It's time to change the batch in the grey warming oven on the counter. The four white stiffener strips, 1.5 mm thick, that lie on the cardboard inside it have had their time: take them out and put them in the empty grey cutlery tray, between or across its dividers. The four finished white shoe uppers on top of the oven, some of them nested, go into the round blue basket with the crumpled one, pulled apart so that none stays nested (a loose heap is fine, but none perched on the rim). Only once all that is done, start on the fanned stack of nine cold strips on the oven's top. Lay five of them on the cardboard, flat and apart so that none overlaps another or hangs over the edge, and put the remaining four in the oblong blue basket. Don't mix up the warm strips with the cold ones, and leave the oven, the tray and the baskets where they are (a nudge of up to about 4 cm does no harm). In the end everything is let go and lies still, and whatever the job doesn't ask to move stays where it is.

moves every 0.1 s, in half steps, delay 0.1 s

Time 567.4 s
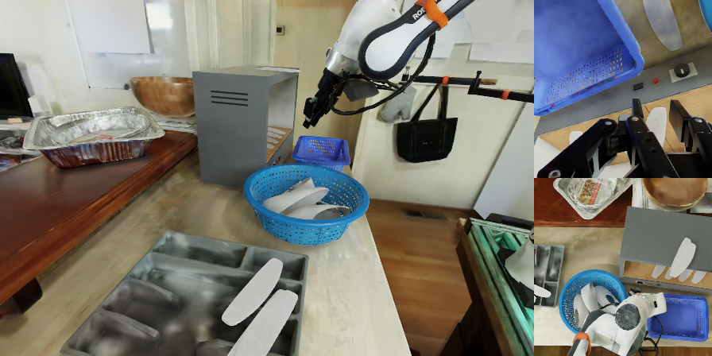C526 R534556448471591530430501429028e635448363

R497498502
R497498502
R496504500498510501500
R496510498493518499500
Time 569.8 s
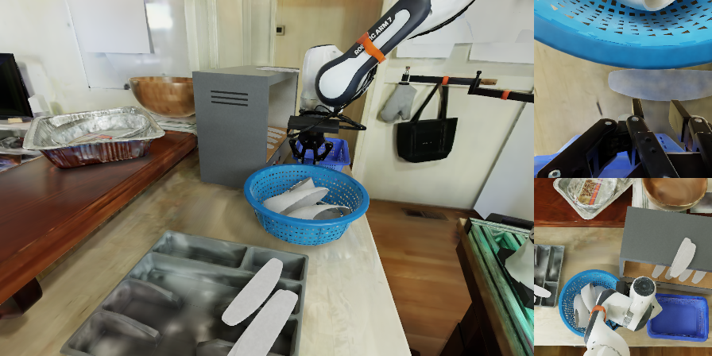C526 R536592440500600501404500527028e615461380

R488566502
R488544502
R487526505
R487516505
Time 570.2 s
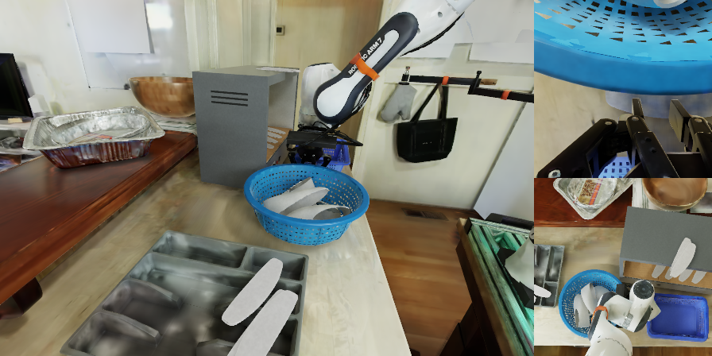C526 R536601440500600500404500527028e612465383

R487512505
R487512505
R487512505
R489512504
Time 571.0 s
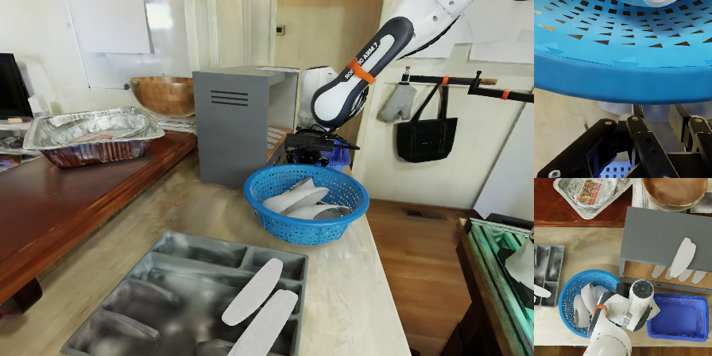C526 R535603441500600501404499528028e610466383

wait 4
R502504499
R502514499
R502520499
R502526499
R500524500
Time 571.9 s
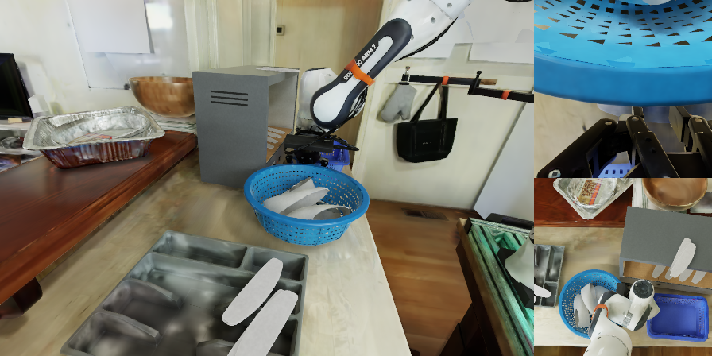C526 R535604441500600501404499528028e609467383

R500518500
R516518496498502501500
R530518492498504501500
R550518487500506500500
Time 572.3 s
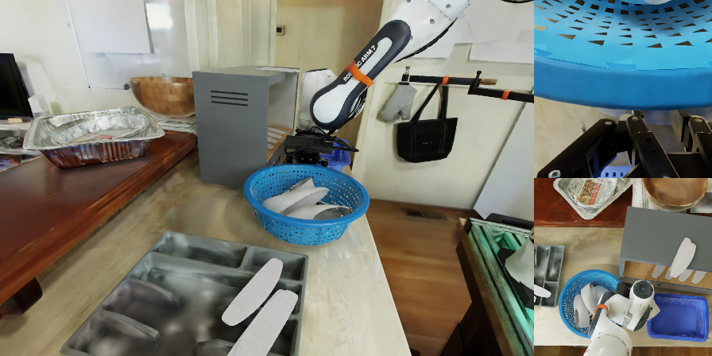C526 R535605441499600500404499529028e609467384

R570518481500508500500
R589516475499512498500
R604516468497514495500
R612516462496514493500
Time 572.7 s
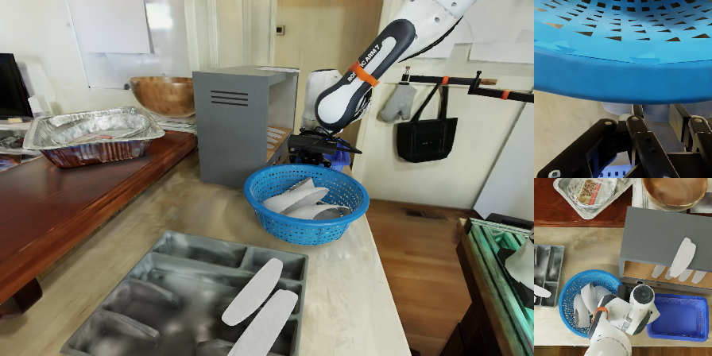C526 R538604441497600501405496532028e611465383

R612516455496514493500
R610516451497514495500
R610518447497516495500
R603516446497516495500
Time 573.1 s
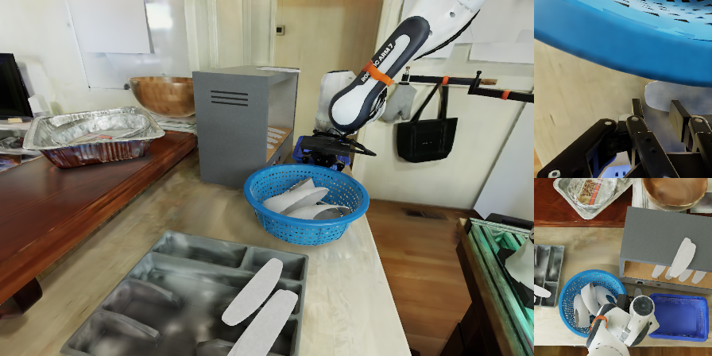C526 R548605439497600502407497537028e614462380

R597512445496514493500
R588516448497514495500e534474478
R585516447497512495500
R575514450497510495500
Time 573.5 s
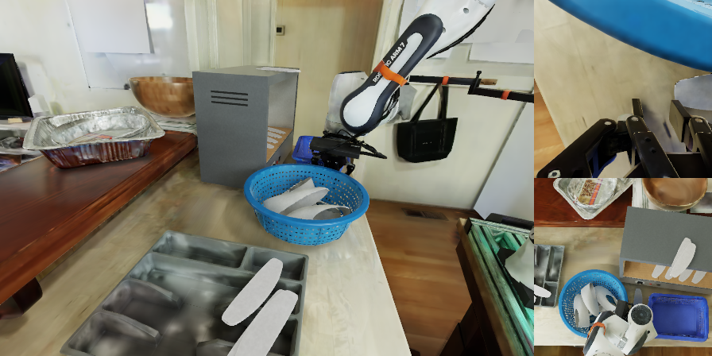C526 R554604436497600502409497542028e617459378

R568508454497508495500e529478481
R572510452497508495500
R572506452497508495500e531476478
R574508449497510495500
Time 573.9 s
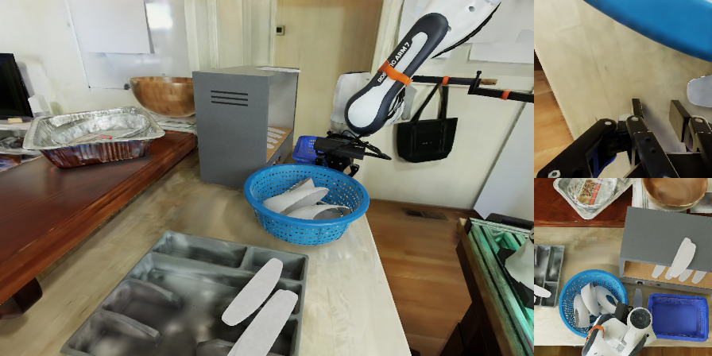C526 R557604435497600502410497543028e619458377

R562506455497508495500
R548500463497506495500e525484483
R548504463498506497500
R541504467498506497500
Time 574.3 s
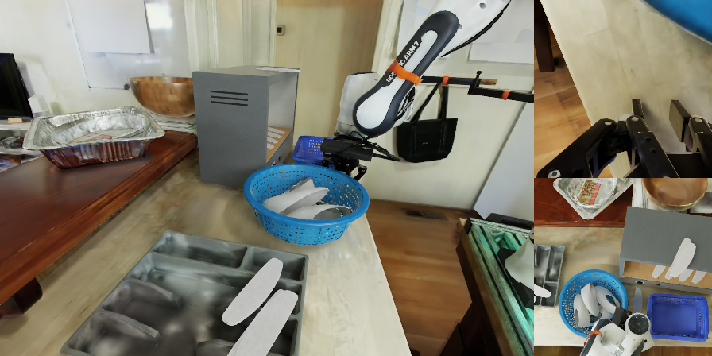C526 R562604432498600501411498545028e621456375

R534500474498506497500
R529504479
R527504482
R500500500500500500500
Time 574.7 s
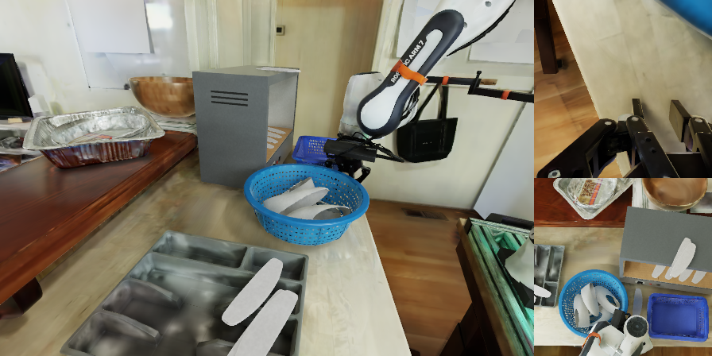C526 R564604431498600501411498546028e622455374

hold
hold
hold
hold
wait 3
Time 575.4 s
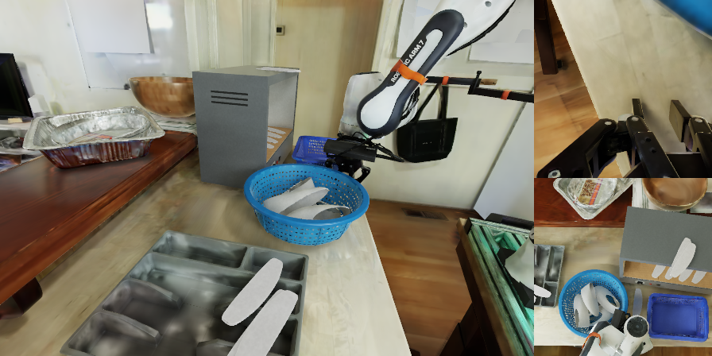C526 R564604431498600501411498546028e622455375

hold
hold
hold
R502494499500492500515
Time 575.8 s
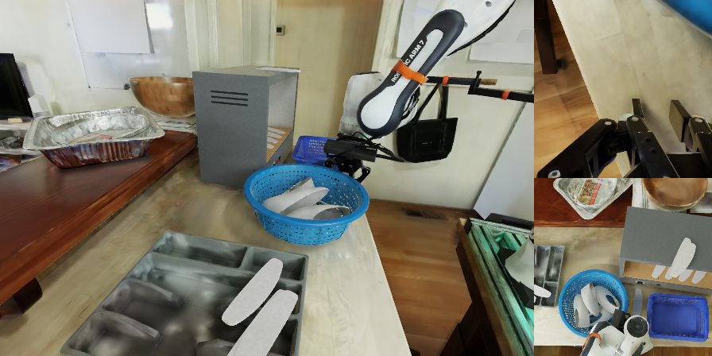C526 R564604431498600501411498546028e622455375

R503488498500484500515
R509472495499460498512
R512456493499440498500
R517442490499426498500
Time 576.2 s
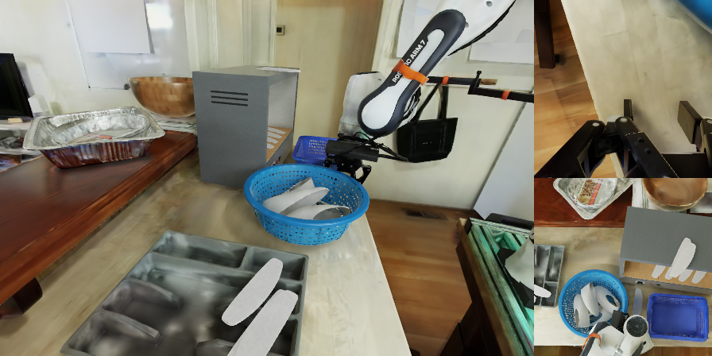C526 R563604431498600501407498536043e623455375

R524434486498420497500
R526434481498416497500
R528438477498416497500
R526446476505418502500
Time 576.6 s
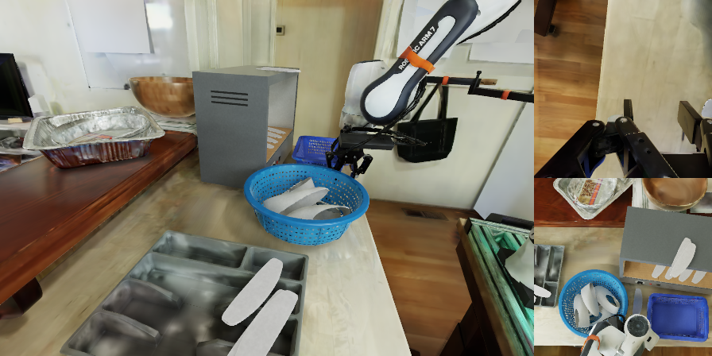C526 R563597431498600501400498498043e627453372

R523452475512420509500
R523460475518420515500
R519464477523420519500
R517468477525422523500
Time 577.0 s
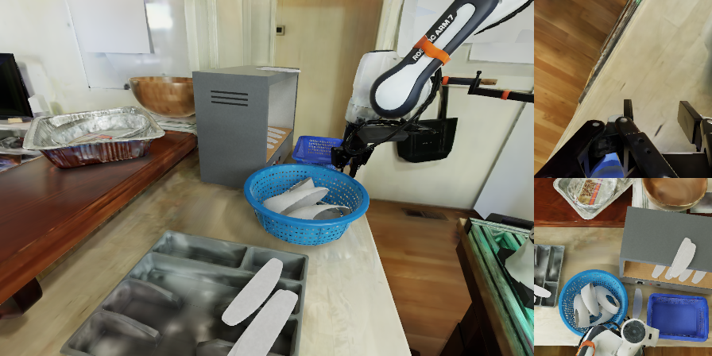C526 R564591430493600506409496459043e632450367

R514468476523424524500
R511472480522430522500
R510474481523434519500
R506480483522440518500
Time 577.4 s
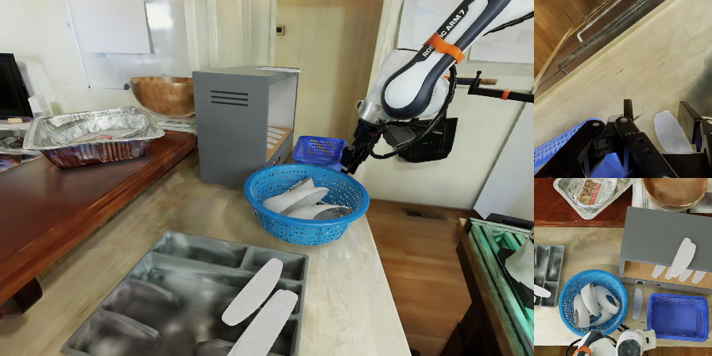C526 R564588429478597511431492428043e636448363

R505484484521444516500
R506488487521446516500
R506490490520448514500
R502490492518452515500
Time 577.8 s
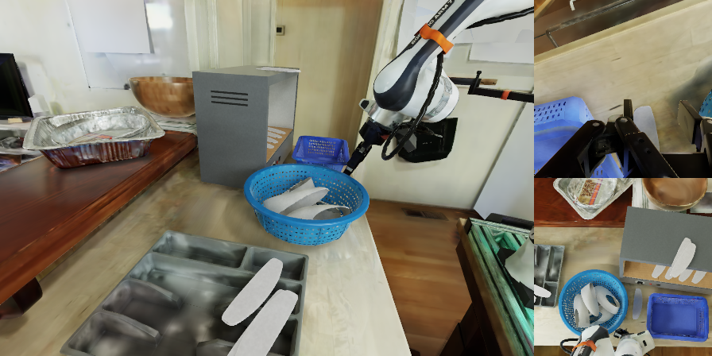C526 R563587427467594511453494412043e636448360

R496490498518456515500
R489496497515468522500
R481502495511478528500
R476518495510484534500
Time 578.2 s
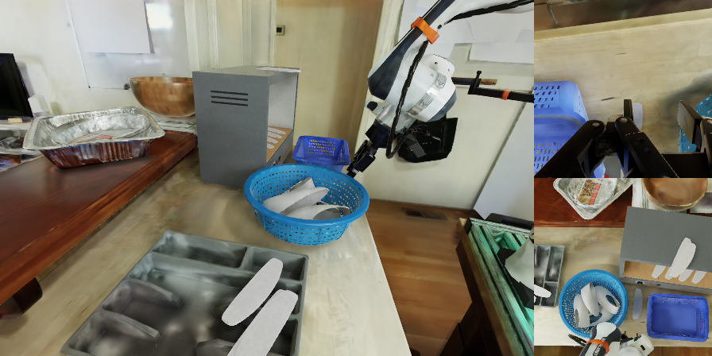C526 R564587426458590512470499405043e636448361

R470532501512486537500
R465550506513486543500
R461562516516488548500
R461560529518504543500
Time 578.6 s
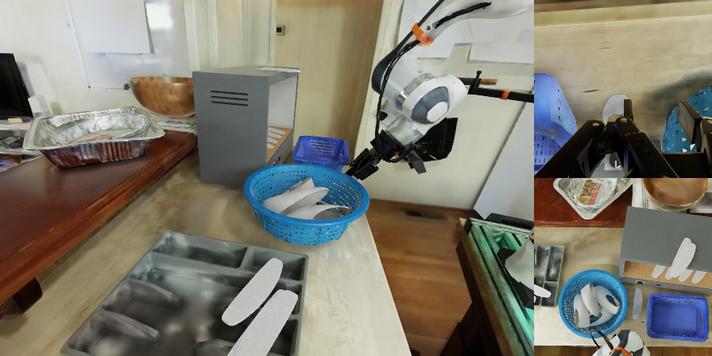C526 R561591423440580511477496403043e633449364

R463556540517520534500
R464542539516526523500
R464528534514524517500
R472514527511516512500e458518503
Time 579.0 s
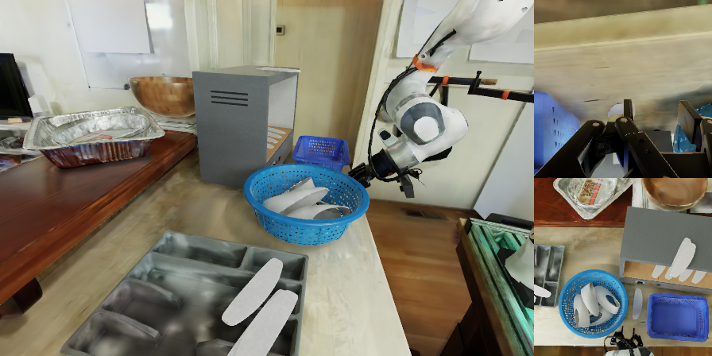C526 R557600426429567521469496405043e626453372

R480506521511510507500
R486500515509504504500
R489496513508502502500
R495494515508502502500
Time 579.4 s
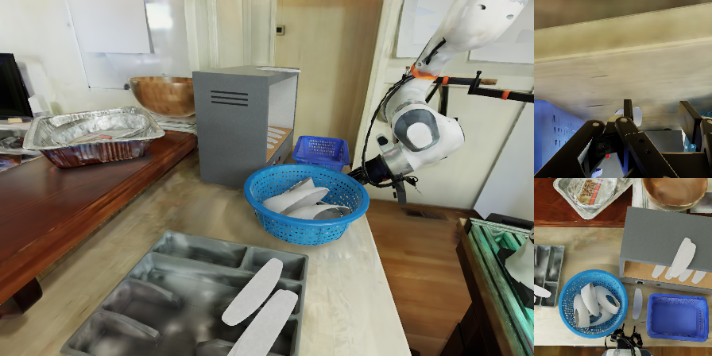C526 R554602427428565525464497407043e621455372

R496494514508502502500
R495494512508502502500
R495496507505500502500
R498498504
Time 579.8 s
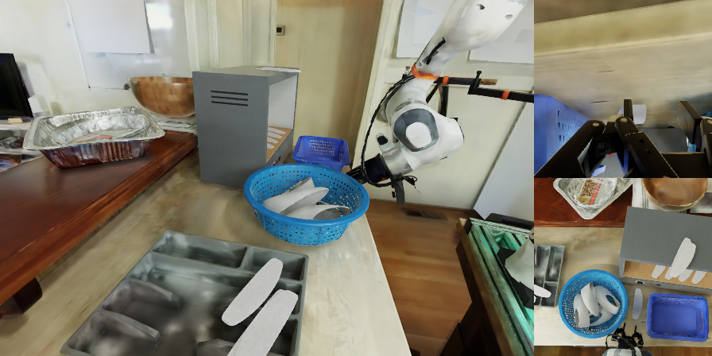C526 R554601428428564527463498407043e621455372

hold
hold
hold
hold
